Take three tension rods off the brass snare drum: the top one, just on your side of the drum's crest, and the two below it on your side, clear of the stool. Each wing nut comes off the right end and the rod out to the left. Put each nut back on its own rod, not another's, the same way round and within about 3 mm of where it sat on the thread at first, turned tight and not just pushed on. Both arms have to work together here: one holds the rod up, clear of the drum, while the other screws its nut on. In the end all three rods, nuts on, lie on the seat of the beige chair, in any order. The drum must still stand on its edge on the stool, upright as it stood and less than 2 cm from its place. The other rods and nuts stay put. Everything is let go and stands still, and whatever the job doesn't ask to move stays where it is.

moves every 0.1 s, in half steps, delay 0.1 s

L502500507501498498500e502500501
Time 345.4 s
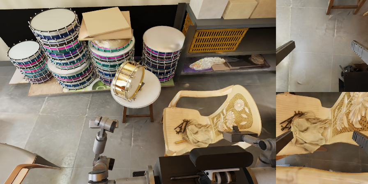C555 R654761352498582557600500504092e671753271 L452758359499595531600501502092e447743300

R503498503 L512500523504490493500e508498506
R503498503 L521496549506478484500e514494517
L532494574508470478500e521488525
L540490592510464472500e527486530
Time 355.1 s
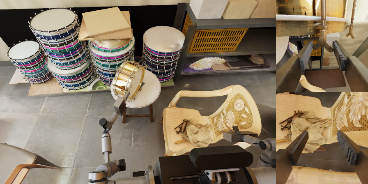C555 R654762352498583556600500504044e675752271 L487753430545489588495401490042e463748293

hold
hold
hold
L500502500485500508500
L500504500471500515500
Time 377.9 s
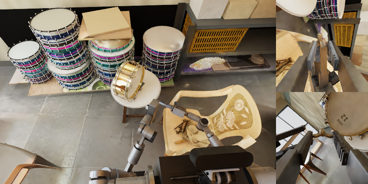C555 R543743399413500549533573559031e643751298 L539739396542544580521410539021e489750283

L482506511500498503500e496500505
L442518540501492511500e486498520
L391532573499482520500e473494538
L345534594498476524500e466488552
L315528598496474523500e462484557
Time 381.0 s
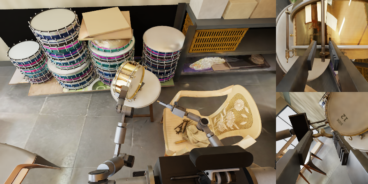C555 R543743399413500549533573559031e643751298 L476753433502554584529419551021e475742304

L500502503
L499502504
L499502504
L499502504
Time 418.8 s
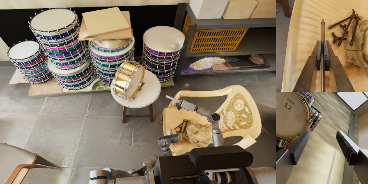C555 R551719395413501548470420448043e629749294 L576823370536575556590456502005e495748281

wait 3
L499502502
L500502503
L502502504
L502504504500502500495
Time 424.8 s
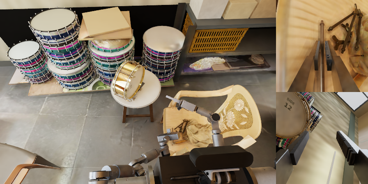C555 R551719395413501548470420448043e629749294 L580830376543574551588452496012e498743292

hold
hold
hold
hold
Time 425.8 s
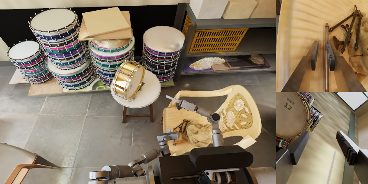C555 R551719395413501548470420448043e629749294 L578828376542575551588453496014e496744291

L501464498
L501448498
L501436498
L503460500
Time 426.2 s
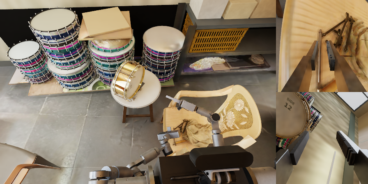C555 R551719395413501548470420448043e629749294 L578819376542575551588453496014e494746289

L501490498
hold
hold
L504498501
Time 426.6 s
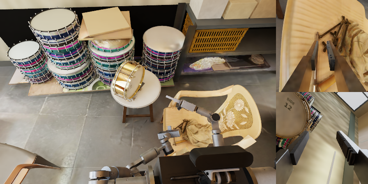C555 R551719395413501548470420448043e629749294 L578816376542575551588453496014e493746289

L503498500
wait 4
L488496511498496499500e497500500
L455486541497482495500e489502504
L410472573493466489500e477504509
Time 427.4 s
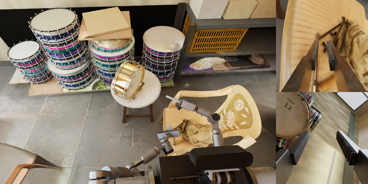C555 R551719395413501548470420448043e629749294 L576815378541575552588452499014e493746289

L364458602490454484500e466506513
L328444616491446479500e460504516
L298428618492440478500e455504517
L280418608495438475500e455502517
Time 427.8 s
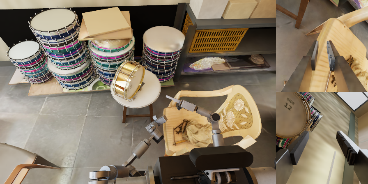C555 R551719395413501548470420448043e629749294 L545805399531574560575443532014e486747291

L278408592501442474500e454502514
L290406569504448477500e457500513
L318412548505456478500e464498512
L360430529506468484500e474498509
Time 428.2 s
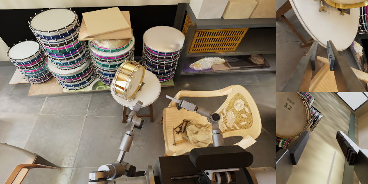C555 R551719395413501548470420448043e629749294 L500786417517569570545431557014e477748294

L417458514505480491500e485498506
L471484504501492496500e493500502
L494496500
hold
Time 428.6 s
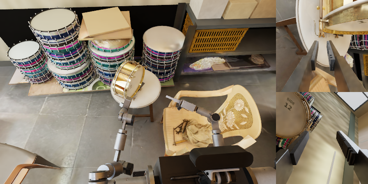C555 R551719395413501548470420448043e629749294 L485778420512566574533427560014e474748295

hold
hold
L499508507502500501507
L498516514502500501507
L500516516
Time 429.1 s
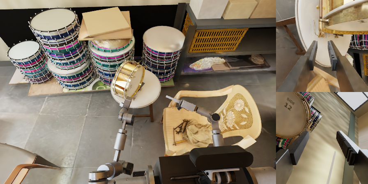C555 R551719395413501548470420448043e629749294 L485780421512566574534427560020e473747295

L498512514
L500510513
L498510512
L499508510
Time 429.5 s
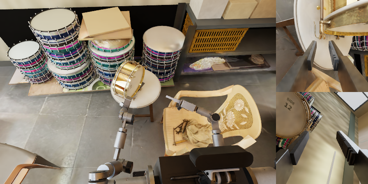C555 R551719395413501548470420448043e629749294 L485782424512566574534427560020e473747297

L501506508
L501506508
L498506509
L499506507
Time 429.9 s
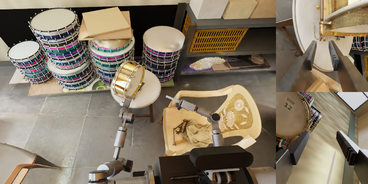C555 R551719395413501548470420448043e629749294 L485784425512566574534427560020e473746298

L499506507500500503500
L500506506
L499504504
L499504504
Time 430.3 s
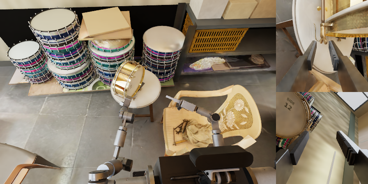C555 R551719395413501548470420448043e629749294 L484785427511566574535428560020e472745299

L499504504
L500504506
L499502504
L499502504
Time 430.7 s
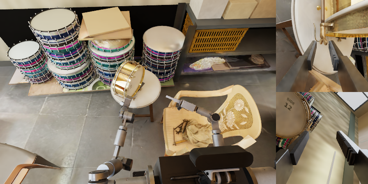C555 R551719395413501548470420448043e629749294 L485786428511566574535428559020e472745300

L500504503
L500504503
L499502504
L499502504
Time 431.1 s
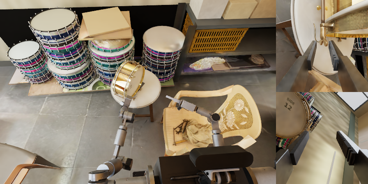C555 R551719395413501548470420448043e629749294 L485786428511566574535428559020e472745300

L500502503
L500504503
L499504504
hold
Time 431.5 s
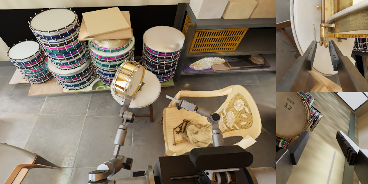C555 R551719395413501548470420448043e629749294 L485787429511566574535428559020e472744301

hold
hold
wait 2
R500500500537500479500 L500500500500500500479
R501500498573500457500 L500500500500498500479
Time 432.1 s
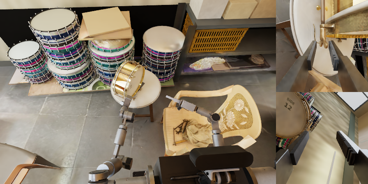C555 R551720395412501548465429439043e630750295 L484787429511566574535428559011e472744301

R503500500581500454500 L500498500500498500489
R502500501583500455500e525504505
R502500501584500453500e525504505 L500500500507500495500
R500500500583500455500 L500500500512500492500
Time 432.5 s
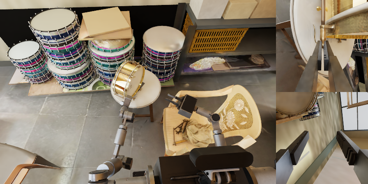C555 R551719395413501549452486414043e635751296 L484787430511565575534427559003e472745300

R500500500583500455500 L500502500519500490497
R500502500581502454500 L500500500524500487497
R502500501583502452500 L500500497526500485497
R502500501584500453500 L501500498526500485497
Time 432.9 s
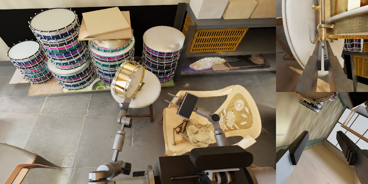C555 R551720395413500550459556428043e642751298 L485787430517552584527416547003e470748293

R502500501583500455500 L500502500526500485497
R500502500581500454500 L500500500526500485497
R500500500583500452500 L500500500524500487497
R502500501584500453500 L498500499524500487497
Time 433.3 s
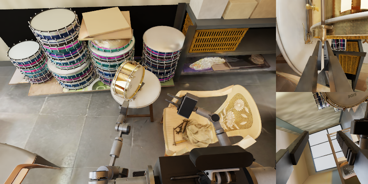C555 R551719395413500549488597479043e649751301 L484786430521533592516406530003e466751287

R502500501583500455500 L500498497520500488497
R500500500581500454500 L500498500516500490497
R500500500581500454500 L502498501515500492497
R502500501583500455500 L502498501515500492497
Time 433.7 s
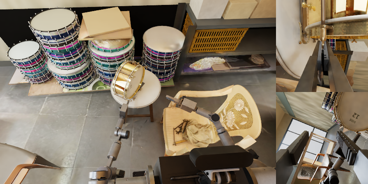C555 R551719395413499548522588542043e655749304 L484787429524517596509402516003e461751287

R502500501584500453500 L503498500514500493497
R500500500581500454500 L503496500511500493497
R500500500583500455500 L502498501510500495497
R500500500584500453500 L502498501510500495497
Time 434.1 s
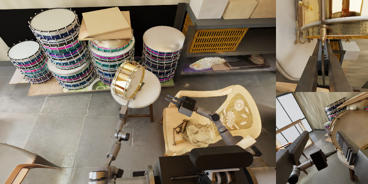C555 R551720395412499548545533583043e660748307 L484786429524508597504400507003e459750289

R502500501581502454500 L503496500510500495497
R502498501583502455500 L503496500508500496497
R500500500546500473500 L503498503507500495497
R500500500510500495500 L503498503507500495497
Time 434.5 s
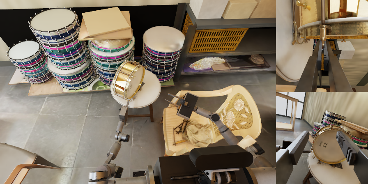C555 R551720395412500548545468583043e664746309 L484786429524501597501400501003e459749292

L503498500505500497497
L503498500505500497497
hold
L504498501
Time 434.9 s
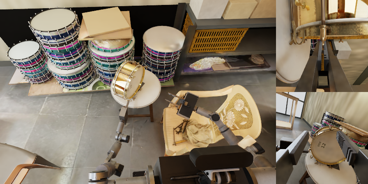C555 R551719395412499548545465582043e664746309 L484786429524496597498400497003e460748295

L504498501500502500539
L503498500500502500539
L503500500500500500529
L502500501500500500516
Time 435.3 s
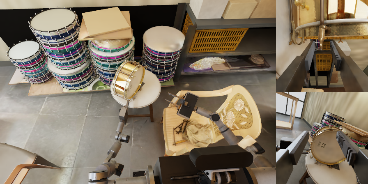C555 R551719395412499548545465582043e664746309 L484786429524496597498400497031e460748296

hold
hold
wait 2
L500502500485500508500
L500504500470500517500
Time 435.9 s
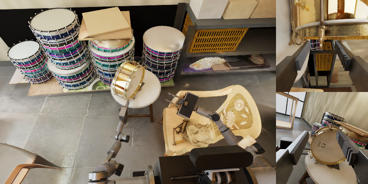C555 R551719395412499548545465582043e664746309 L485786430524501597500400501040e461748294

L498508496466500518500
L497510497465500520500
L500504500466500518500
L500504500466500518500
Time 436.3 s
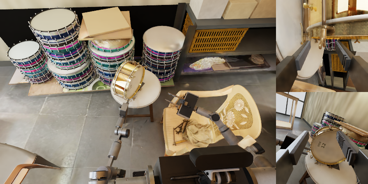C555 R551719395412499548545465582043e664746309 L484787430522526594513404523040e464751287

L502504501466500518500
L500500503468500520500
L499500502468500520500
L499498502468500520500
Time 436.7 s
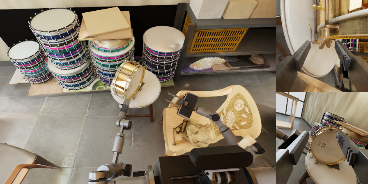C555 R551719395412499548545465582043e664746309 L484789430517552584527416547040e472748293

L500496503468500520500
L499498504466500518500
L499498504466500518500
L499496504468500520500
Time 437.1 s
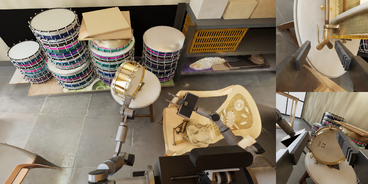C555 R551719395412499548545465582043e664746309 L484790430508573568537435566040e476740306

L497494503468500520500
L497494503469500518500
L499492504484500510500
L500492506
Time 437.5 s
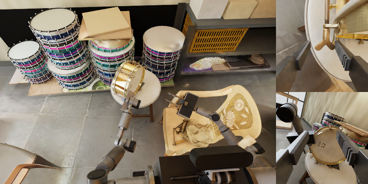C555 R551719395412499548545465582043e664746309 L484790430498587550545456578040e477727321

hold
hold
hold
hold
L497500500500502503460
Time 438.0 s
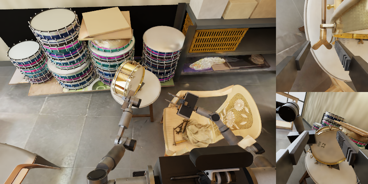C555 R551719395412499548545465582043e664746309 L484789430497587549545457579040e478725322

L496498502500504506460
L497498500502502504470
L497500500502502501470
L500500500500500500470
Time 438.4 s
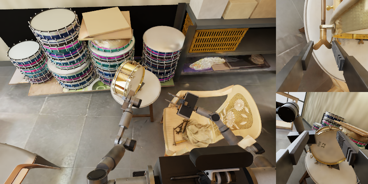C555 R551719395412499548545465582043e664746309 L483789430496587550546458578030e478725321

L500500500504500498490
L500500500510500495490
L500502500514500493490
L502500501515500492490
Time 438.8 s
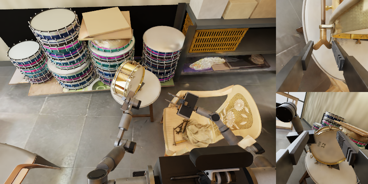C555 R551719395412499548545465582043e664746309 L484789431498584554545453576030e477729319

L500500500515502492490
L500500500516502490490
L500500500519500490490
L502498501522500487490
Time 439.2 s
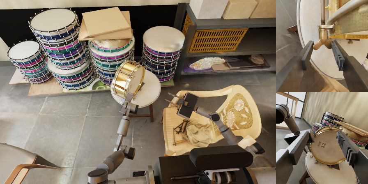C555 R551719395412499548545465582043e664746309 L484789431505576564541440568030e476737310

L501498498524500484490
L501498498526500485490
L501500498524500487490
L500500500520500488490
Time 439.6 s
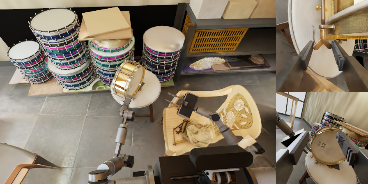C555 R551719395412499548545465582043e664746309 L484788431512564576535426558030e475743302

L498498499511500493490
hold
hold
hold
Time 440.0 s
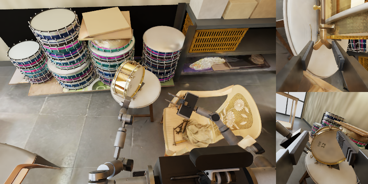C555 R551719395412499548545465582043e664746309 L484788431514559580531421553030e474746298

L503498497
L507500495
L510500495
L508500496
L505498497
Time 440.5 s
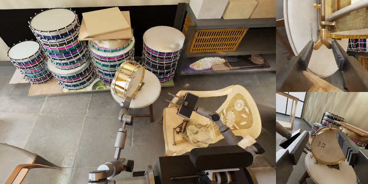C555 R551719395412499548545465582043e664746309 L485788430514559580532421552030e474746297

L505498497
L505500497
L504500495
L503498497
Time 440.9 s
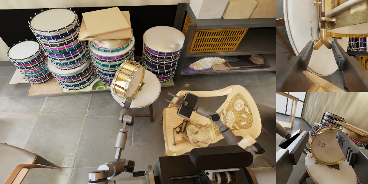C555 R551719395412499548545465582043e664746309 L486788430514559580532421552030e475746296

L504498498
L505500497
L505500497
L503498497
